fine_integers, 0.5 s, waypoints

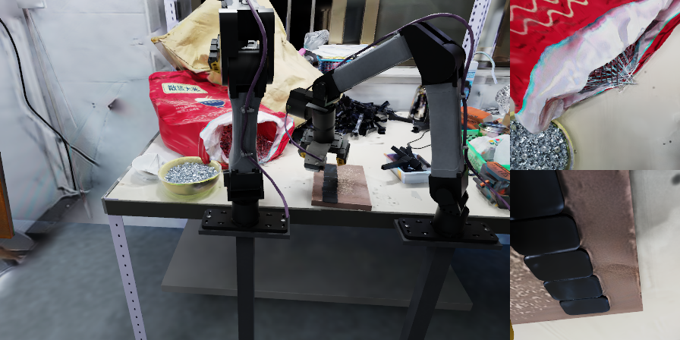R 247 28 69, 34 -12 -93, 32 95 0, 79. L 275 273 313, 46 1 -89, 0 -100 -1, 93. Camera -678 155 521, 88 7 -47, 8 -100 0
24657,2832,6887,4467,27431,-891,7909,27499,27257,31271,-30422,105,-7434,9300

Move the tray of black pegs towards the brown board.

25206,-2982,13090,14854,25296,-31,6531,27492,27252,31276,-30424,107,-7435,9300
